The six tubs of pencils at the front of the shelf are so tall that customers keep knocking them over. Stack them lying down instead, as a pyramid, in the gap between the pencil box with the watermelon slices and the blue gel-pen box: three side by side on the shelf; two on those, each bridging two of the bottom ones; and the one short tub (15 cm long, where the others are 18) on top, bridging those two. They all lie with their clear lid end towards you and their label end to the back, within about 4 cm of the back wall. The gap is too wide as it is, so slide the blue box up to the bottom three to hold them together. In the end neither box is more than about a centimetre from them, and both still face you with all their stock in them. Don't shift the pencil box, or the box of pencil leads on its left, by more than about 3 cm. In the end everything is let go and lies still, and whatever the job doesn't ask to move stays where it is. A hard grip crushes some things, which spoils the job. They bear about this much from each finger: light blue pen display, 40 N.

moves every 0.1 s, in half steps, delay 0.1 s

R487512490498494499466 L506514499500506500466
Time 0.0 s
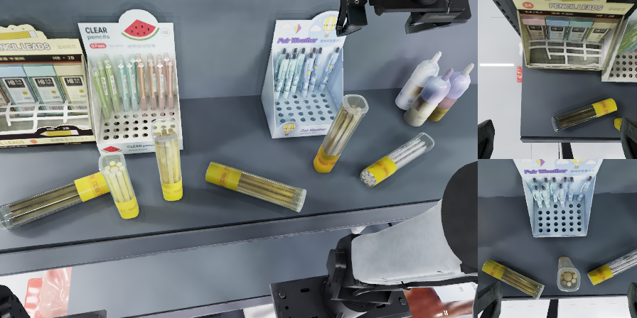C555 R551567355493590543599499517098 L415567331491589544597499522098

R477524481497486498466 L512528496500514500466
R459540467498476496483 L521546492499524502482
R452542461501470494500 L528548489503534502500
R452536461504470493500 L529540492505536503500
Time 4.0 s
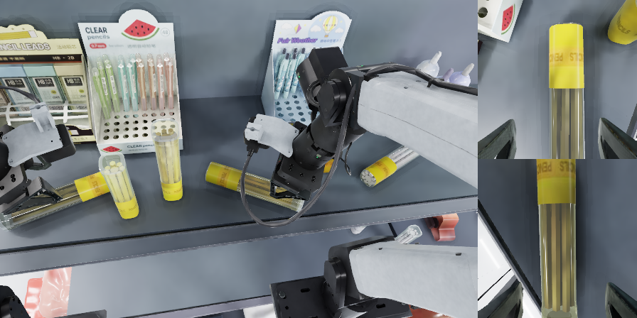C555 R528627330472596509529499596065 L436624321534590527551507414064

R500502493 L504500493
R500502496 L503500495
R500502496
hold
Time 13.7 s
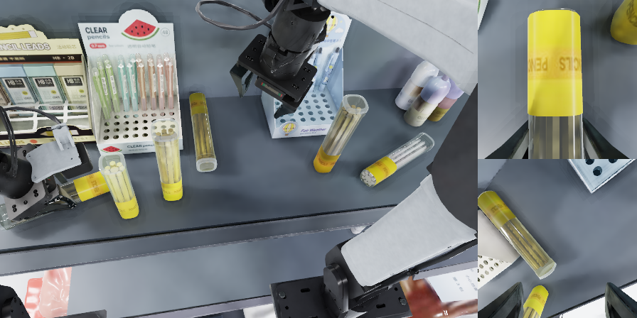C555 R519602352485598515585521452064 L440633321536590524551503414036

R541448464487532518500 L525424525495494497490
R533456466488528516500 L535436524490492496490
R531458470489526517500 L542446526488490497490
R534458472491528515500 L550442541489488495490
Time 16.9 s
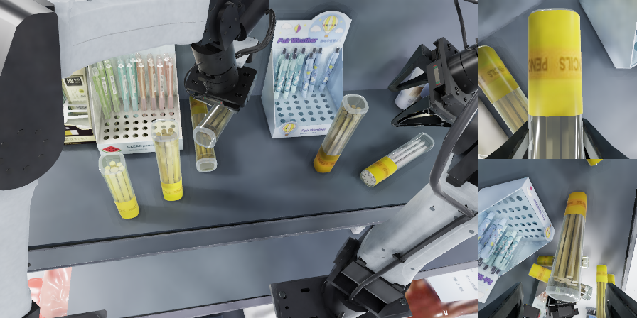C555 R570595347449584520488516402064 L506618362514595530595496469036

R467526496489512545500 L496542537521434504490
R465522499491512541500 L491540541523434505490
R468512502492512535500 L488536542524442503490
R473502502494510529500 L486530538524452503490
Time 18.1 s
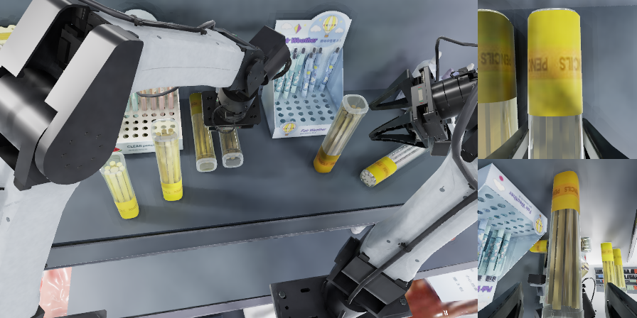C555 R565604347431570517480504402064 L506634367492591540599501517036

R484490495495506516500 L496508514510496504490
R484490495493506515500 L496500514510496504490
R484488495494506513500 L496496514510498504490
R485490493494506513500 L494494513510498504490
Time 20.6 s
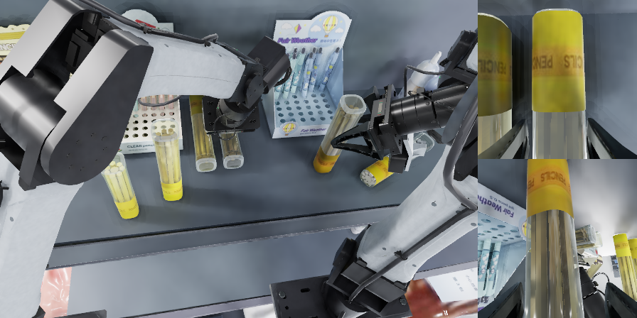C555 R552612348427565522467495406064 L505636369489588545598502518046

R502496513509498496500 L494388475493484484500
R502496513509498496500 L486380470489476477500
R501498510508498495500 L472382462483470471500
R500498507507498497500 L462394455477468469500
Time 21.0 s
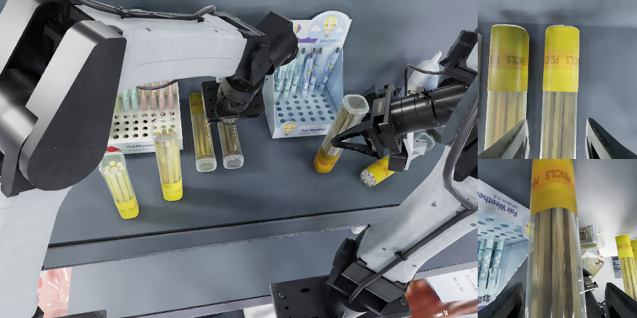C555 R553612349428565523467497406064 L506624367491590543597497525046

R501498506 L462426462479474477500
R501500503500500500460 L459430460478474479518
R500500500500500500460 L460430454476474478518
R500500500500500500460 L454416448475470473510
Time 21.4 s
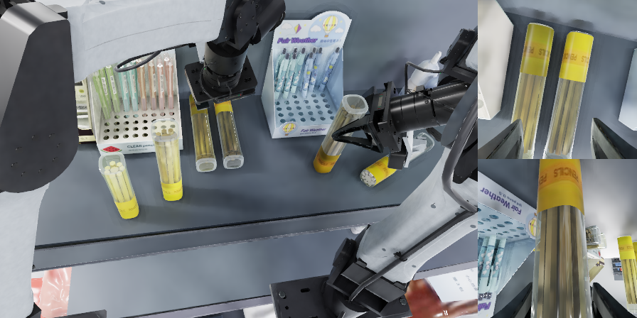C555 R553612349428566524468500405042 L500614364495594535592491539058

R500500500500500500461 L447404448476468471500
R500500500500500500461 L447404446476468471500
R500500500500500500461 L449412442474468470500
R500478500501498498490 L452424437473470471500
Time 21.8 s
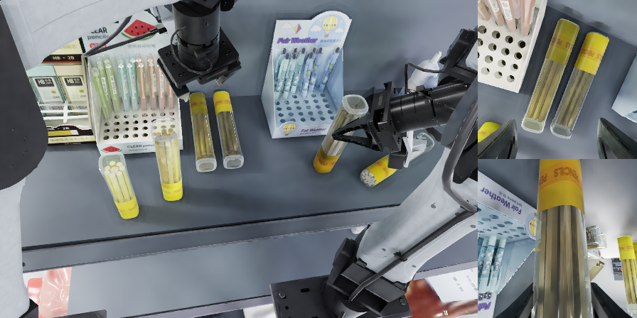C555 R553612349428566524468500405040 L493602360501597525583485554063

R498458499502498497490 L454430434472470473500
R492456497512492489490 L457432436475472473500
R485462493520486479490 L462432436475472473500
R473476483526480474490 L466436437476472474500
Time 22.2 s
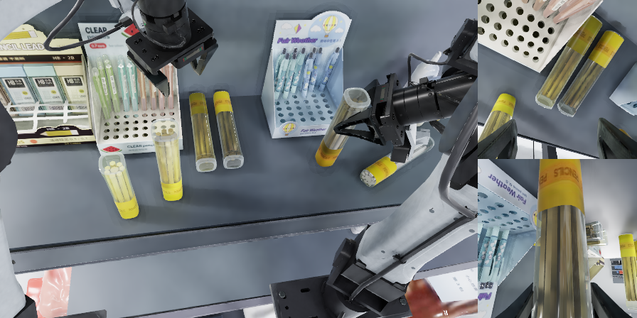C555 R552608350430567526469505405040 L485595354508599515571484568063

R465488481529476469490 L470440439476472474500
R457502478530476467490 L473446436476472474500
R457506483534476464490 L475448438478472475500
R455510486537476464490 L480454438481474474500
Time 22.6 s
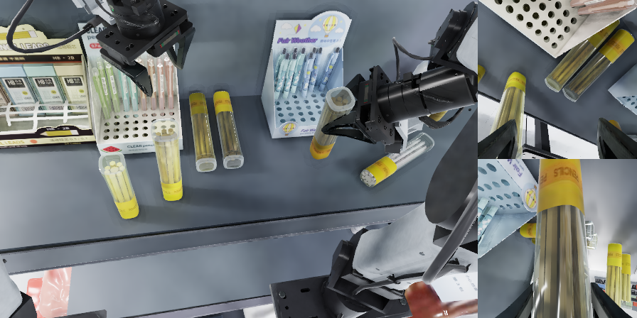C555 R544604346436572527484523404040 L479589349515598508559485579063

R454512490537478464490 L484462438481474474500
R453512497537478464490 L487470438480474476500
R454512502537478464490 L490474440477474476500
R455510508538480465490 L493476444479476477500
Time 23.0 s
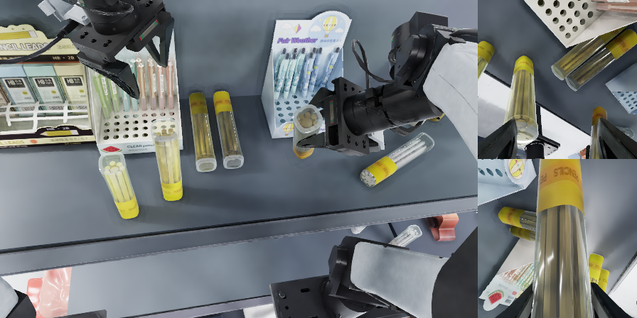C555 R533606340442576529506540408040 L476585344523597504547485587063

R458510511540480466490 L494478445479476477500
R459508517540482466490 L496480446480476478500
R461506521541482464490 L497478448480476478500
R464504527543482465490 L499480452480478478500
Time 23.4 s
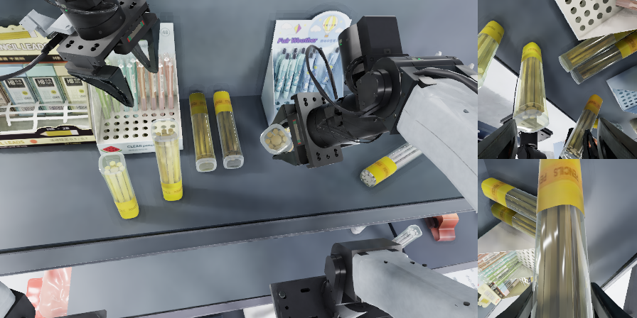C555 R522608335448580530530550419040 L474585340530595500536488593063

R468502532543482465490 L501482456479478480500
R474500538544482466490 L503484457481480481500
R475498541544480466490 L503484457481480481500
R479502548543478465490 L504484460483482482500
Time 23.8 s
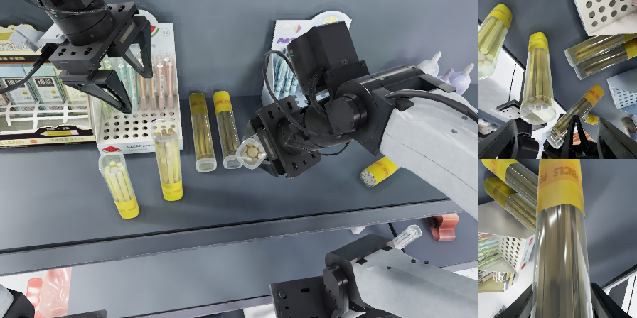C555 R514610334455583534551555434040 L473585337535594497526493596063

R483506553544476464490 L505484465484484483500
R493508561544474464490 L507486469486486484500
R497508566547472463490 L508488472486488484500
R504512573545470462490 L507488474488488485500
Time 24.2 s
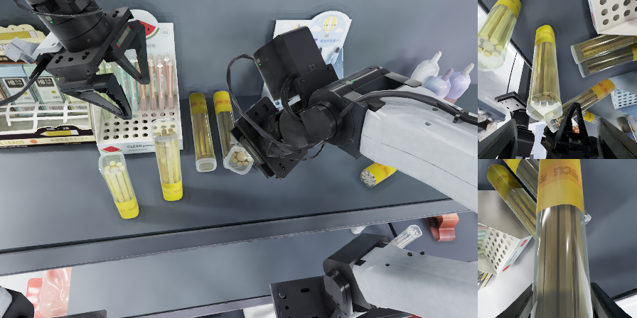C555 R511613336463585538570552451040 L473586335539592495519497598063

R505514576543468461490 L508486476491490485500
R510512579543466461490 L511488479494492487500
R513512581545464462490 L512490481496494488500
R517514583545464462490 L511490483497496489500
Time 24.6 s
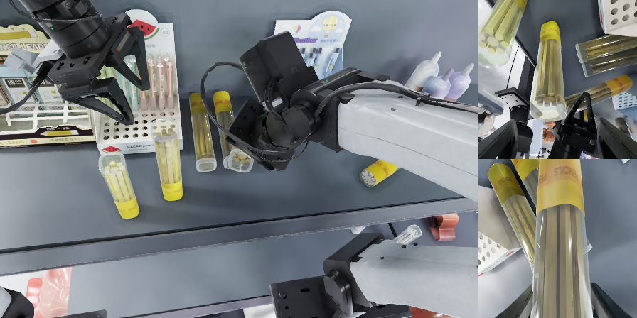C555 R512618342470586542585544471040 L473587333541591493516500599063

R520514585545464462490 L512490484497496489500
R521514584544466459490 L513490482497496489500
R523512585544466459490 L513490482496498491500
R522516582545466457490 L513488482498498492500
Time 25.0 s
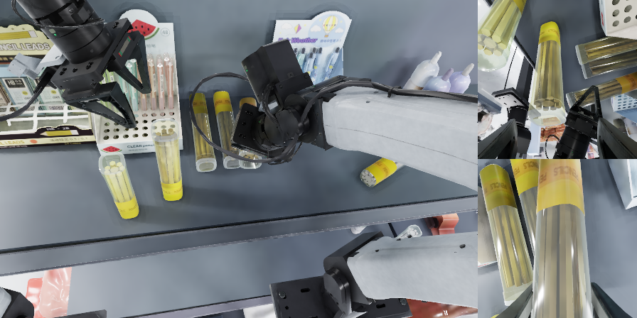C555 R514624349477585547595530494040 L474589334541591493514501599063

R521518579544468459490 L513488482498498492500
R514506565538478469490 L512488481498500492500
R506502558536484475490 L510486480498500492500
R501500555535488482490 L509484482498500492500
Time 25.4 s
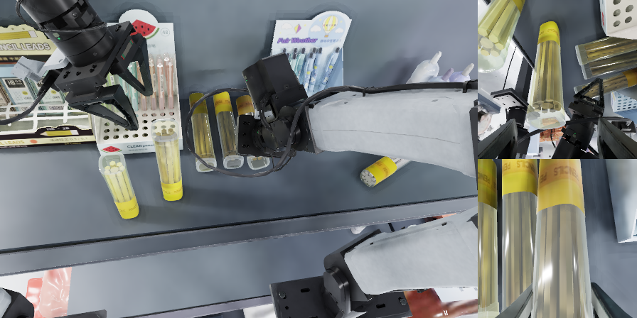C555 R517630354483583552598513512040 L474589334541591494514500599063

R503506549530490481490 L510484480498500492500
R503504544527494484490 L510484480496500491500
R501498540525498490490 L510484480496500491500
R498494537524500496490 L509486482498500492500
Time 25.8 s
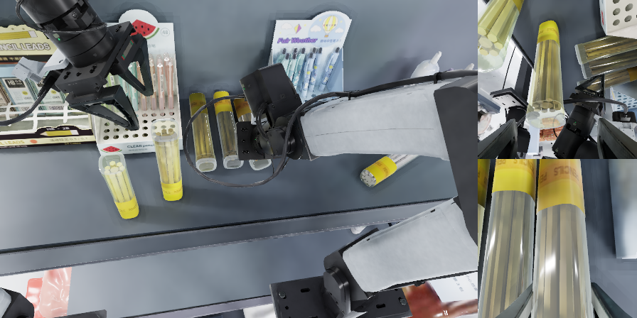C555 R518634357486581556598504520040 L474589333542590494514500599063

R501498533520502498490 L505490484496500495500
R500500531517504499490 L503496488
R500502531514504500490 L503500492
R501502524513504498490
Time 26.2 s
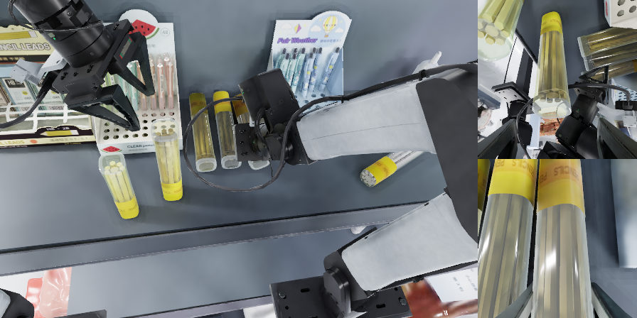C555 R517636359485579559598503521040 L475587332545589494514500599063

R503500521513504498490
R506498518511504497490
R507498516509504496490
R506498518509504496490
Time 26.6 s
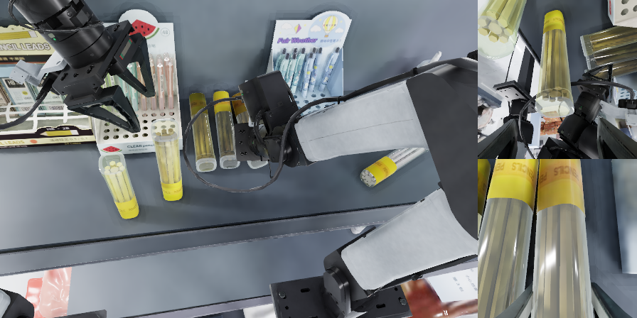C555 R517636359485578560598503521040 L476587331545589493514501599063

R506498518509504496490
R505496515508502498490
R504494509506502499490
R502494508
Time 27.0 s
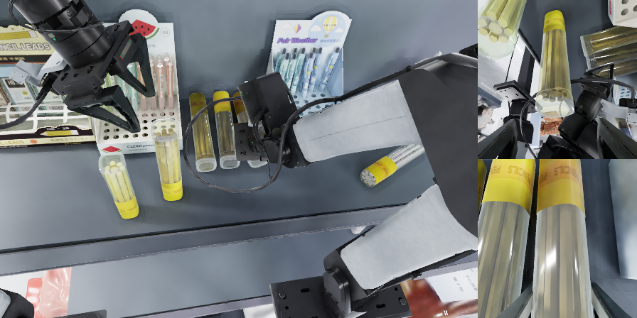C555 R517637360486577562598501520040 L476587331545589493514501599063

R500494507
R499494506
R500496504
R498496503
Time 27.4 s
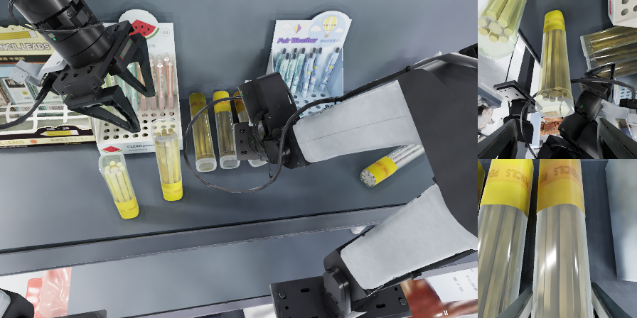C555 R518636361487576563598500520040 L476587331545589493514501599063

R499496502
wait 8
R499500502501500506490
R499504502500500512490
R497506501499500516490
R499510497498500518490
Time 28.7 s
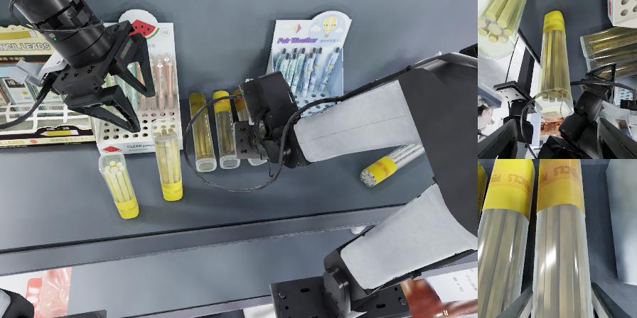C555 R517636362485576564598503520040 L476587331545589493514501599063

R497510493497500512514
R496506495499500509508
R495504497499500506507
R497508493
